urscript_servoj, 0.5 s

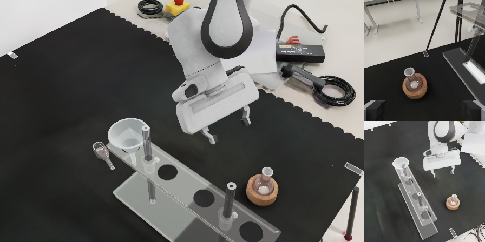R joints 8 16 25 -135 89 157 -77, 443 317 174, 13 67 -74, 95 -30 -11, 78. Camera 949 618 813, -51 -46 -72, -67 75 0
servoj([0.1463, 0.2771, 0.4422, -2.3475, 1.5589, 2.7318, -1.3430])
rq_move(0)

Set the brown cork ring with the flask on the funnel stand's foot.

servoj([0.1451, 0.5619, 0.4258, -2.2541, 2.0291, 2.5689, -2.0464])
